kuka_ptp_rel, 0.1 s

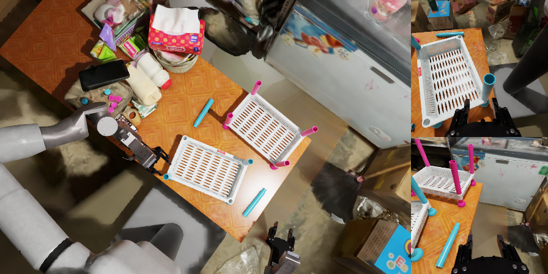R joints -50 44 13 -131 38 19 -7, 364 -282 131, 84 19 -50, 22 -97 0, 47. L joints -81 82 111 -110 -41 -6 -53, 283 177 140, -8 -76 -64, -100 9 1, 43. Camera 346 38 1150, 11 8 -99, 60 -80 0

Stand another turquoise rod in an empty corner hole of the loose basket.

R: GRIP(46.9)
L: PTP_REL {A1 -0.59, A2 0.26, A3 -0.43, A4 -0.19, A5 -0.16, A6 1.37, A7 -0.27}
L: GRIP(42.2)
